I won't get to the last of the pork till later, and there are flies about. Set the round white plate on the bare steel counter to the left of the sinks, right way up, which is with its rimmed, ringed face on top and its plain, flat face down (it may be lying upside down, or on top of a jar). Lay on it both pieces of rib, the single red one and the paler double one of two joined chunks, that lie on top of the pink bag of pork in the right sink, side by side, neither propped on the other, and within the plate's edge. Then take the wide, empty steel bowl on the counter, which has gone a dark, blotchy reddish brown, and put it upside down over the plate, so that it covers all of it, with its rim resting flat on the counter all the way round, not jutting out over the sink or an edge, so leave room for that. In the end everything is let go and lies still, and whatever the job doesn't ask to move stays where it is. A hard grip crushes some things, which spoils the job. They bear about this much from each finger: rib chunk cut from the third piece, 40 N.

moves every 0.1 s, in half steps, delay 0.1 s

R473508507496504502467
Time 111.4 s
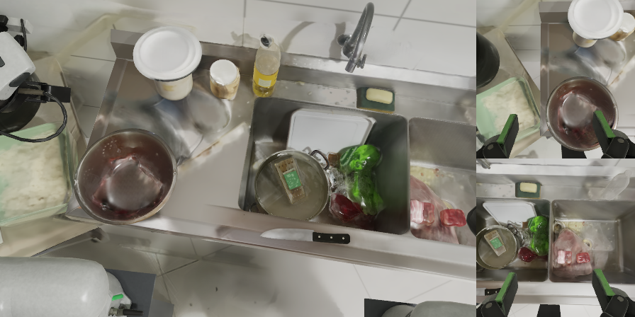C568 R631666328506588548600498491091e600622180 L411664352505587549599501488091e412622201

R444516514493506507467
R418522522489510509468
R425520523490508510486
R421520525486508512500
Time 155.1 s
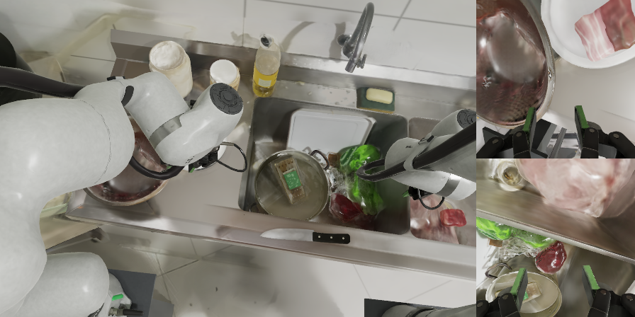C568 R621759339498600499520499402070e606601275 L467735341464593498593536506052e430596274

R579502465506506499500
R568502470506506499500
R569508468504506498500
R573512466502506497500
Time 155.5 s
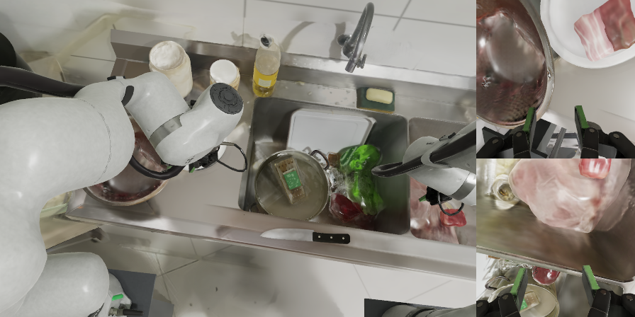C568 R631759336497600499517500401070e609601275 L467735341464593497593536506052e430596274

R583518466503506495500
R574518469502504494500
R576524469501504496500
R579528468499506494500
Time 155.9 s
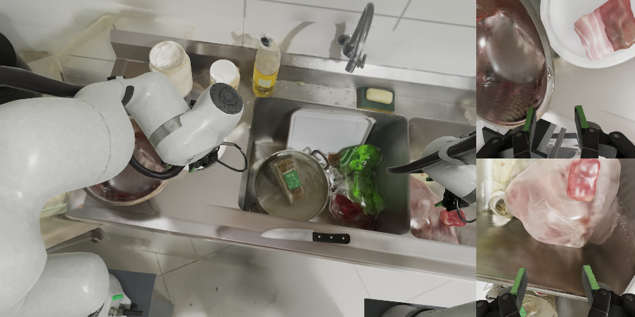C568 R642760332497600500514501401070e612602276 L467735341464593497593536506052e430596274

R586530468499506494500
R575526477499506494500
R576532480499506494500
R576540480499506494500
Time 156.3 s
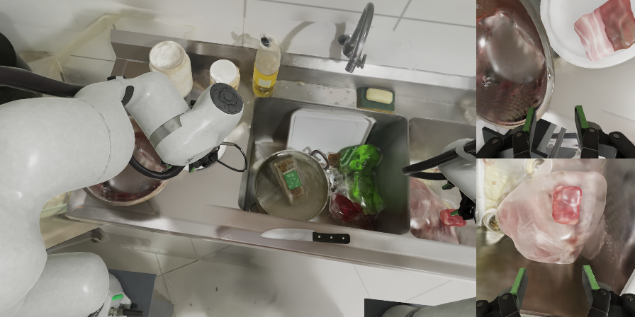C568 R653763327497600500510500400070e616604278 L467735341464593497593536506052e430596274

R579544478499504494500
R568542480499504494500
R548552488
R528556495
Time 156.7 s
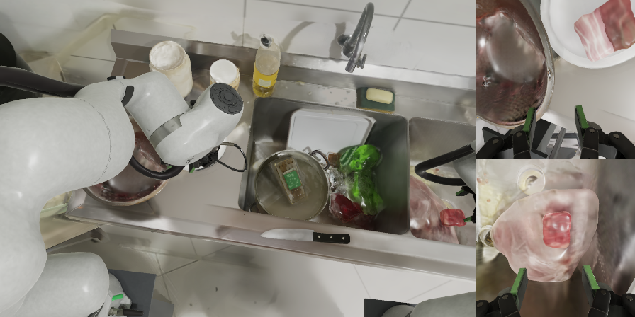C568 R664767323498600500507500400070e621607282 L467735340464593497593536506052e430596274

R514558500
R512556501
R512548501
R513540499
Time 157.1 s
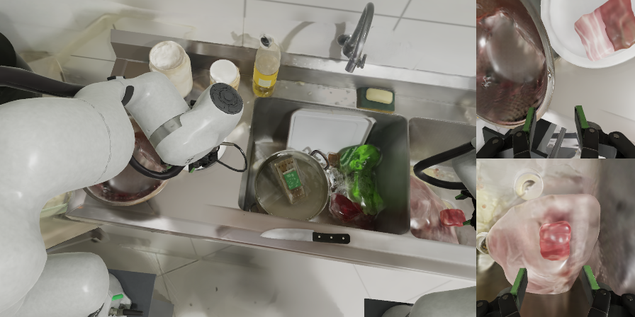C568 R666774323498600500506500400070e626611288 L467735340464593497593536506052e430596274

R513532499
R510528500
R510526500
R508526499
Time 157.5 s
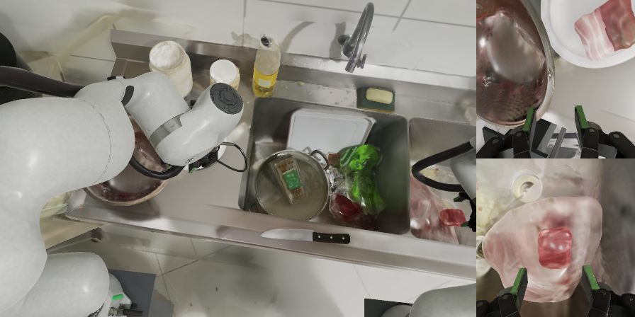C568 R667778323498600499506500400070e628614291 L467735340464593497593536506052e430596274

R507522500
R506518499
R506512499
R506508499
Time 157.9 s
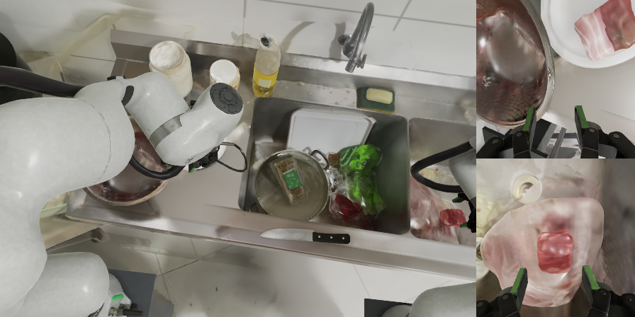C568 R667780323498600499506499400070e630616292 L467735340464593497593536506052e430596274

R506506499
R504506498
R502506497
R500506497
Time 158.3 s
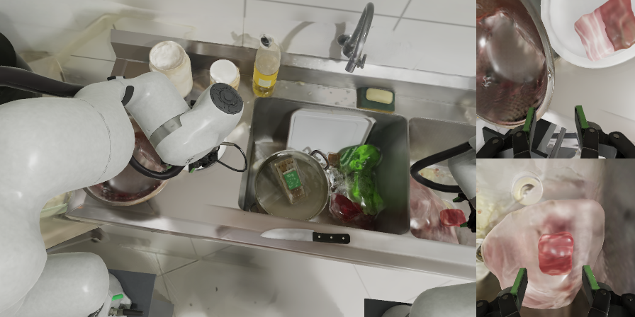C568 R668780323499600500506500400070e630616292 L467735340464593497593536506052e430596274

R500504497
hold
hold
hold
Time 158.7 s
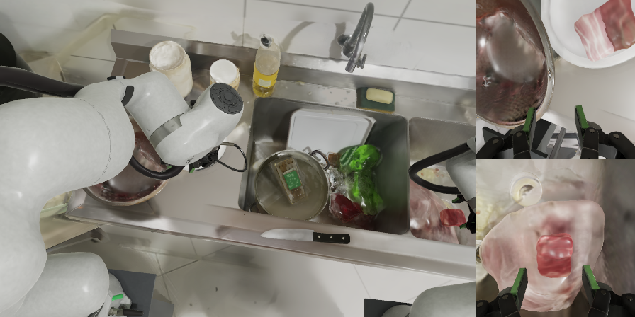C568 R668781323500600500507500400070e631617293 L467735340464593497593536506052e430596274

hold
L493510503500518500500
L485520507500534500500
R500528500500506500500 L481528506498544499500
R501558498500510500500 L480534500498544496500
R501586498500514500500 L478536499498542496500
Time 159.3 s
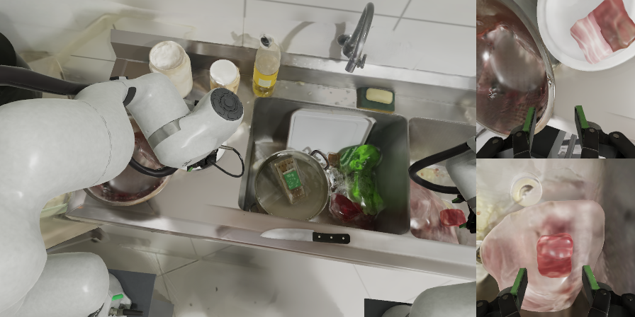C568 R668782323500600500505500400070e632618293 L466736342463593503592537493052e430596274

R506582499500510500500 L482528497498532496500
R507562500499506502500 L476548500500522497500
R507536505 L470568501500514497500
R506514509 L470582501498508496500
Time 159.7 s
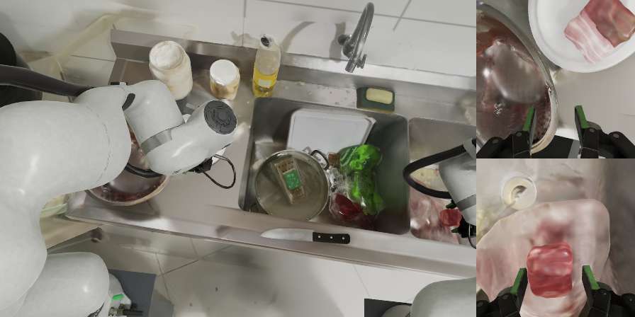C568 R668793321499600499500499400070e639625297 L461740344462592511589540479052e429597276

R502500511 L485574490493502493500
R500498507 L502560484490500490500
R498498506 L510540485490500490500
R498498503 L511526491494500491500
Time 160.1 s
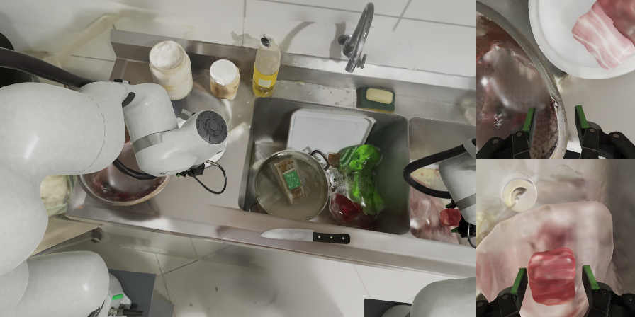C568 R668793322499600500500500400070e640627298 L458747344462592511589539477052e427598282

R499498502500500500460 L511516495497500493460
R499498502500500500460 L510516497497500493460
R497498500500500500460 L508516496496500495460
R497498500500500500460 L505514493496500495465
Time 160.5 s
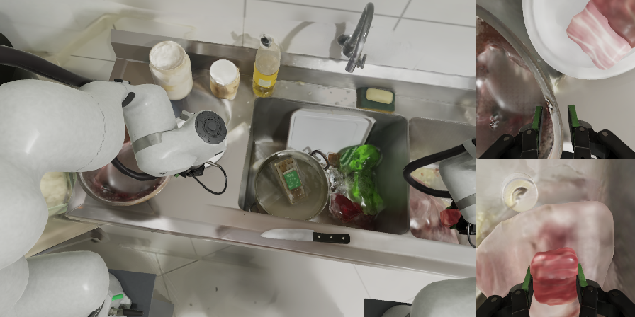C568 R668793322500600500500500400047e640627298 L459748344464593510590538477027e427598284

R497500500500500500460 L502512494497498498482
R497500500500500500460 L501506496498500499488
R497500500500500500460 L500502497500500500495
L500502497500500500495
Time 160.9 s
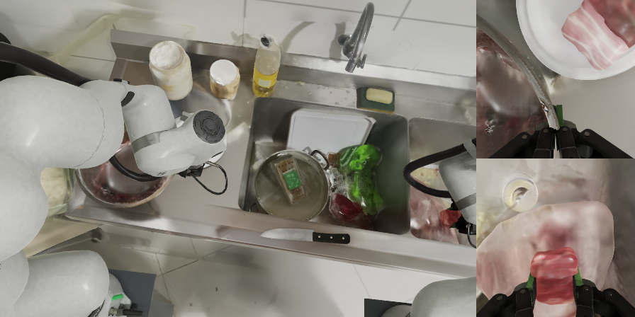C568 R668793322500600500500500400043e640627298 L460750343465593509590536477005e427598285

L500502497500500500495
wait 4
R500450500 L491462496
R500400500 L483424496498500496495
R500402497 L483424496
R495416494 L479428505507504500495
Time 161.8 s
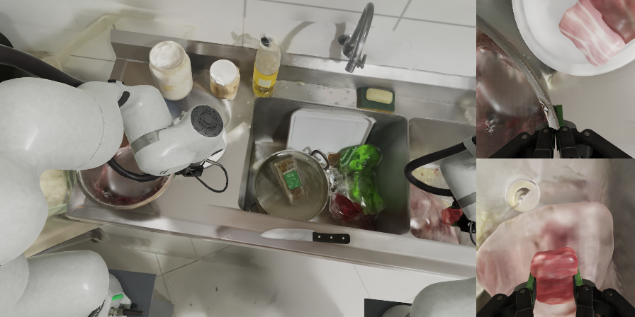C568 R669789323500600500501500400043e637624297 L460748342468595504592532477005e427598283

R489446487 L477444505513504506495
R493472478 L483458500511504505495
R502486477 L490466497507502505495
R504492483 L492468497505502503495
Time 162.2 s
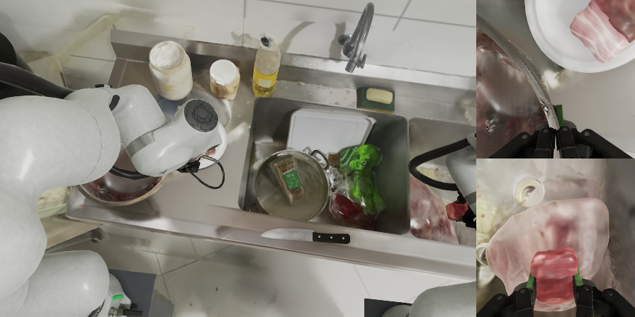C568 R668781324500600501500501400043e631617293 L459744343468595506592533477005e428596276

R503492495 L493468503505502503495
R500492503 L491468509508502503495
R498494506 L492470511509500504495
R498496503 L494476513508500503495
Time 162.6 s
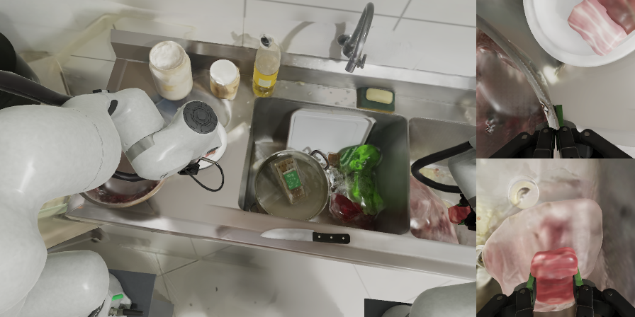C568 R668781322499600500499500400043e631617293 L458743342468595506591533476005e429596272

L496484509
L499492504
hold
L504506498
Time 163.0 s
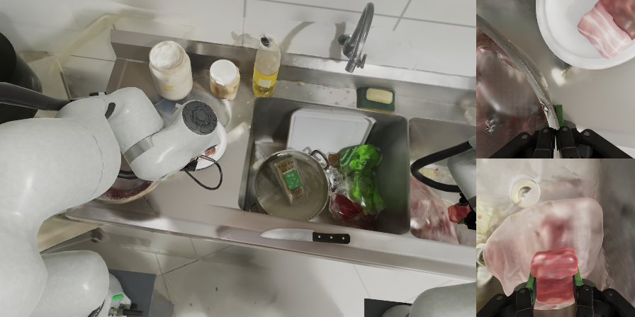C568 R668780322499600500500500400043e630616292 L457739343466594510591535477005e430596267

L504506498
L504506498
L504506498
L503506500
L503506500
L503506500
L503506500
R488454506 L502470504494496484495
R475408511500498503490 L502434511492494467495
R433386528504494505490 L495402524493494455495
R393376544506492509490 L486376537499496453495
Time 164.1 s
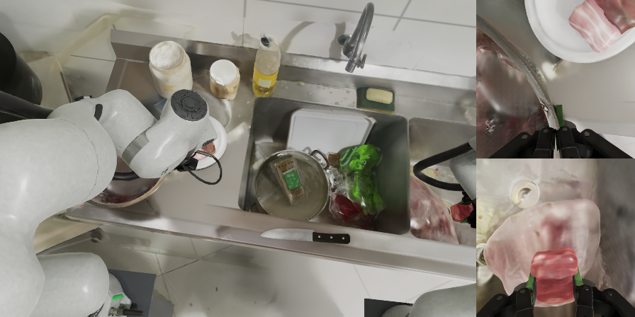C568 R667773324499600499501499400043e625612288 L459736342481598499596518478005e428595263

R374400545507490510490 L478380531503496461495
R380426537506490509490 L479396519504496466495
R400448530504492508490 L482416512502496470495
R432468520504494505490 L485440507502496477495
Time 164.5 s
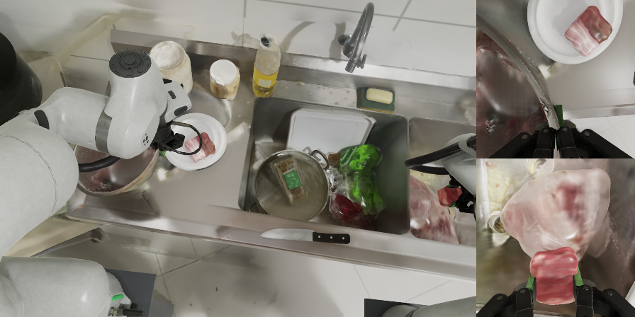C568 R649760331494600501506502400043e616603277 L457721347503600498598497480005e424595252

R437472524502494504490 L483448510502496477495
R433472528502494504490 L481448513500494476495
R421468535502494504490 L477442515499494470495
R431470532504494505490 L480446515500494476495
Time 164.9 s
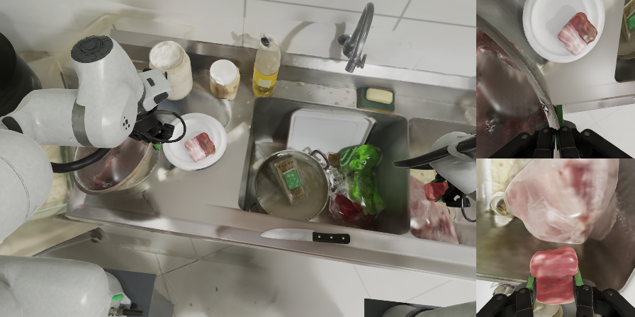C568 R639757334492600501509502400043e613601272 L455715348516599496597483483005e420596248

R425470533504494505490 L479442519500494476495
R421470532502492504490 L480440520501492474495
R413468536502492504490 L478436524499492470495
R425472533503494502490 L478444521500492476495
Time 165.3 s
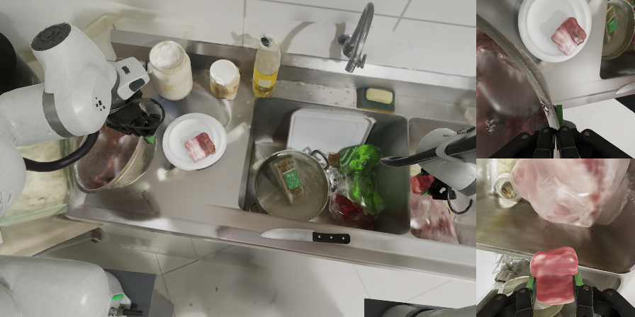C568 R630754337491600501513502401043e611599270 L452710350528596494595471485005e418596246

R422474533503494502490 L475446521500492476495
R420474534502494501490 L474446523501492474495
R410474537500492503490 L471444524501492471495
R423476536500494503490 L472452522500492476495
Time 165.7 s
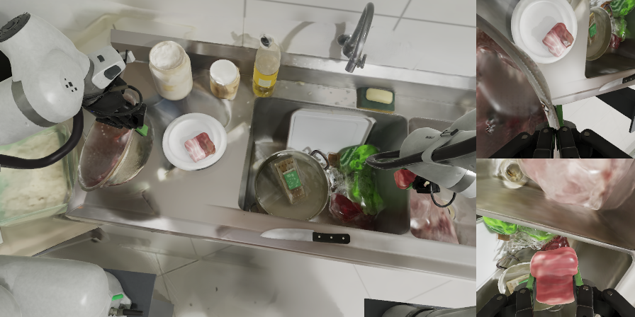C568 R616751340490600501516502401043e608598267 L449703352544590494589456489005e415596246

R422476540502494501490 L467454523500492476495
R420476544502494501490 L465456524500490473495
R410476544502492501490 L460456528499490470495
R421480539500494503490 L461464527500490476495
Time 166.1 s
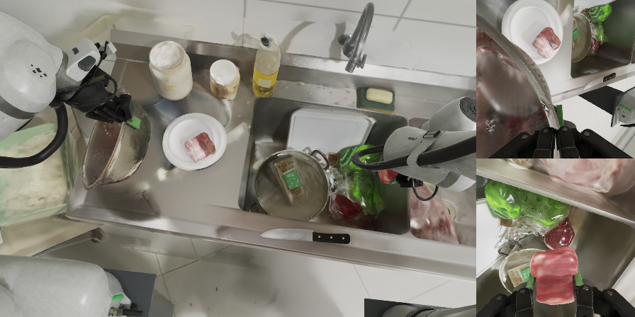C568 R605749344490599500520502402043e606598267 L446698353556582495582443492005e413596247

R418480540500494503490 L456470530499490474495
R417480541500494500490 L455474532497490473495
R407480544500492500490 L451476534496490470495
R419484541500494500490 L456482535496492478495
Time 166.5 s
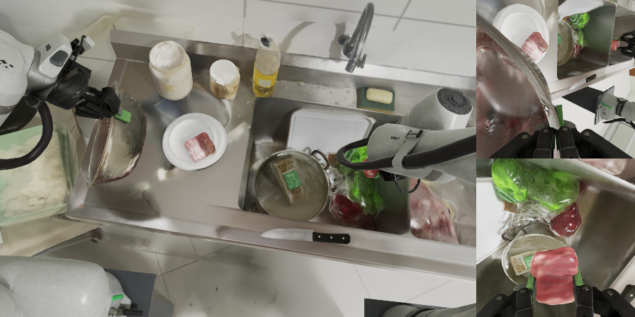C568 R595747347489599500523502403043e604598266 L442693354567574497574433494005e411596247

R415488540500494500490 L452486537496490478495
R415490540498494499490 L450488536496490475495
R405492543498492499490 L446486535496490470495
R418498542498494499490 L451492531496492475495
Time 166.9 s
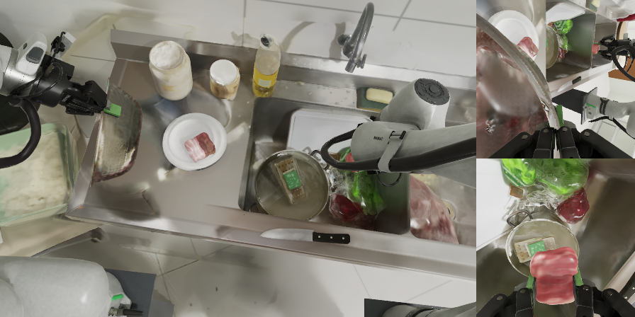C568 R583743350490599500526503403043e601598266 L438691356576564498564424496005e409595252

R414502544498494499490 L448494532496492475495
R411506545497494498490 L448496532497490473495
R402506548497492498490 L444496531496490470495
R413508543498494499490 L449498527497492476495
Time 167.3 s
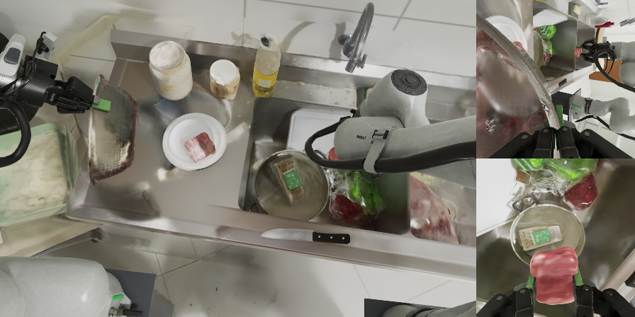C568 R572741353490599500529502404043e599599267 L433689358585552501552415498005e408595259

R409508545498494499490 L446502528496492475495
R407508544497492498490 L446504528496492475495
R398506547497492498490 L441504527496492470495
R408508543498494499490 L447508523496492475495
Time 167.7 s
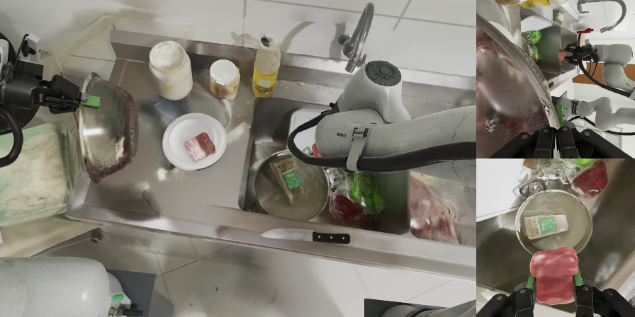C568 R561739356491600499532502405043e595600270 L427688360592540503540408499005e406595267

R405510543498494499490 L445512522496492475495
R401510542498494499490 L443514521497492473495
R393510544498492499490 L441512521498492469495
R405510540498494499490 L446514518496492475495
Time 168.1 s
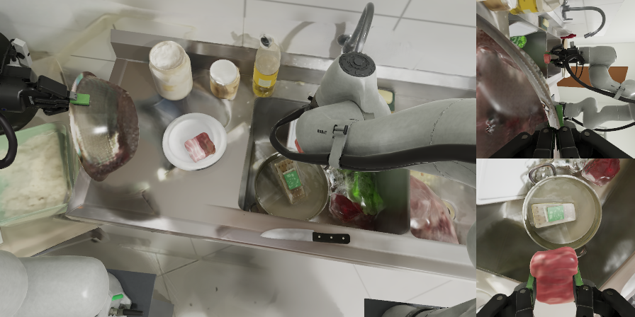C568 R549738359491600499535502406043e591602273 L422688362596527506527404499005e404596277

R402512541498494499490 L444518519494494474495
R399514541497494498490 L443518518495494472495
R391512543497494498490 L441516517496494468495
R402514538497494500490 L445516515497494473495
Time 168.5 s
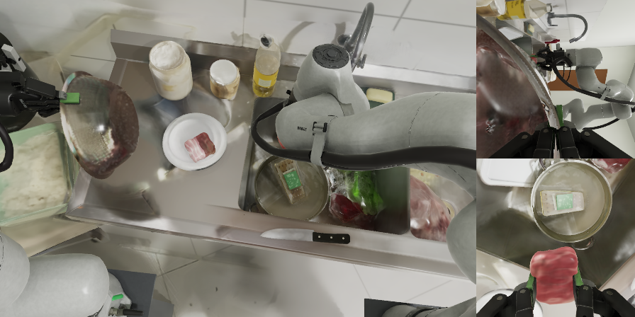C568 R538736363493600499538502407043e587605276 L416688363599513509513401499005e402600288

R396516539498494499490 L457518511496496482495
R394518538498494499490 L471514509495498489495
R386518539498492499490 L481506506495498494495
R398518536498494499490 L485500504495498497495
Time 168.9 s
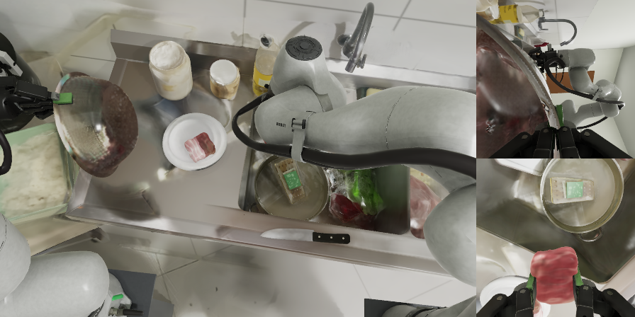C568 R526735366493600499540502408043e582608280 L412690364599505511505400498005e399603296

R396520536500494500490 L486500502495498497495
R393522537500494500490 L486500502495498497495
R383522537500492500490 L487500501495498497495
R396524532498494499490 L492502501495498497495
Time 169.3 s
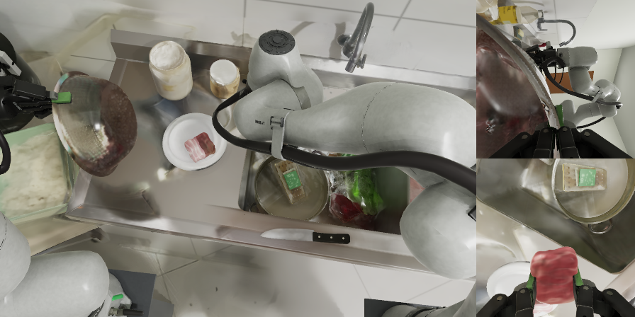C568 R515735370494600500543502410043e577613283 L411690364599504511504400498005e399604297

R394528532498494499490 L496504502
R391530533500494500490 L500504503
R381532536500492500490 L502502504
R395532531499494502490
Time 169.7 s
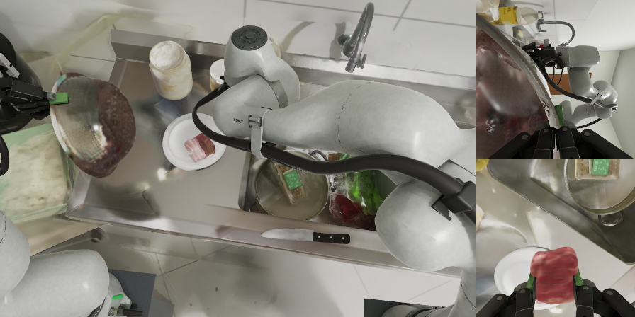C568 R503735373495600501546503411043e571618287 L410690364599503512503400500005e398604298

R391536528499494502490
R389540529502494501490
R384542528502494501490
R395542523502494501490
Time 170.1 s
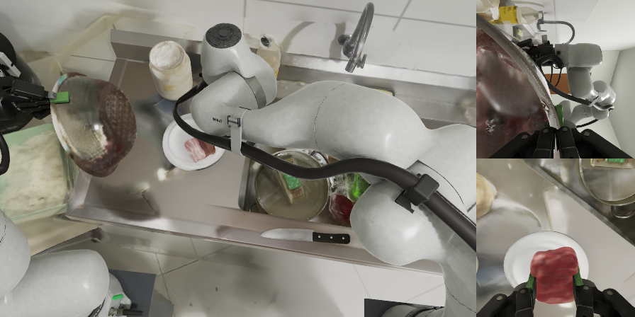C568 R491737376496600502548504412043e565626290 L410690365599503511503400500005e398605298

R401544522502494501490
R412544521
R420540519500496503490
R430538516
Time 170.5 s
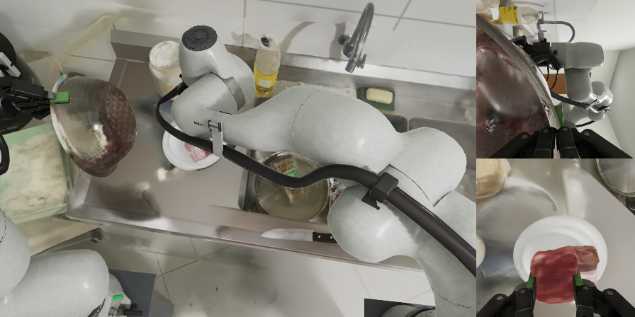C568 R480740379496600504550505414043e559634292 L410690365599503511503400500005e398605298

R436536514500496503490
R444532509
R448532507
R450530504
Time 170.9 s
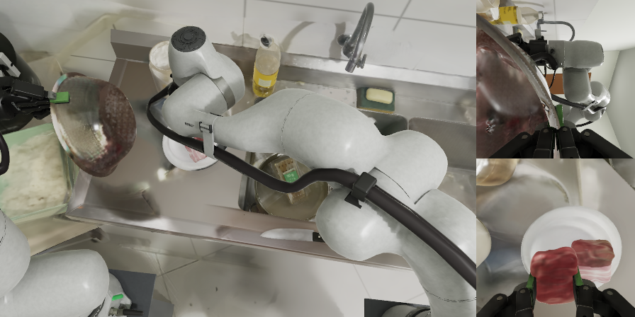C568 R475741380496600505551506414043e556639294 L410690365599503511503400500005e398605298

R453530504499498502490
R453530504
R457530501
R463530500
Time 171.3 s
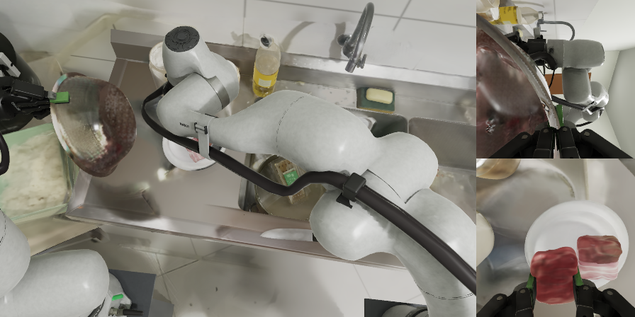C568 R472742381496600505551507414043e555643294 L410690365599503511503400500005e398605298

R468528500
R471528499
R474526499
R475526497
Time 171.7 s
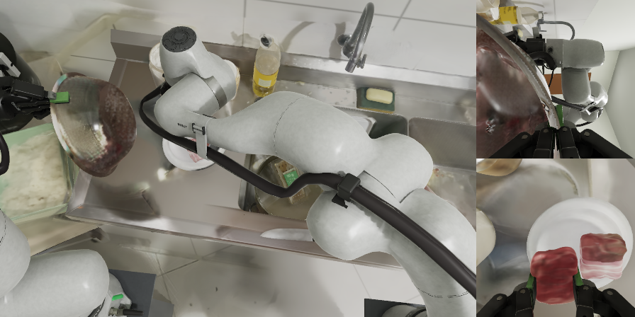C568 R471742382496600505551507414043e554645295 L410690365599503511503400500005e398605298

R475522497
R478514499
R484502501
R490494503
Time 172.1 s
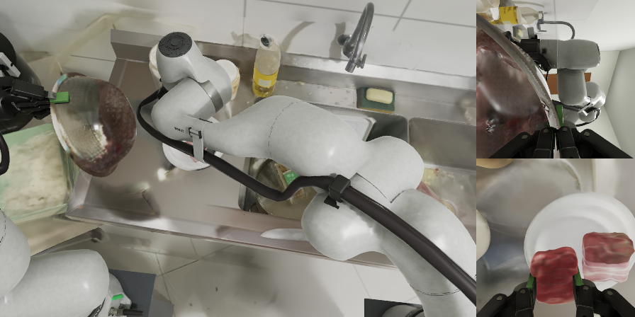C568 R469746381496600505552506415043e552648295 L410690365599503511503400500005e398605298

R497490500
R500492497
R502496497
R503498495
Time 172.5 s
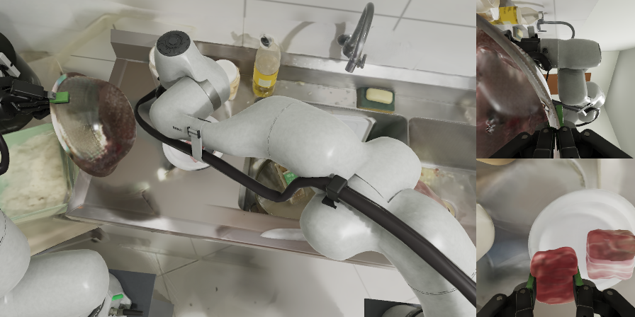C568 R467745382495600505552507415043e552649296 L410690365599503512503400500005e398605298

R503498495
R503498495
R503498495
R503498495
R502498494
R502498494
R502498494
R503498495
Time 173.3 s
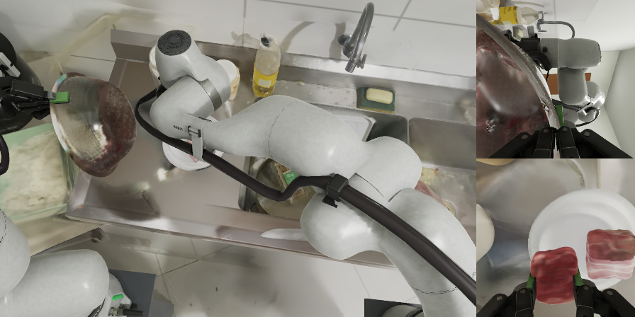C568 R468745382495600505552507415043e552649296 L410690365599503512503400500005e398605298

R502498497
R502498497
hold
hold
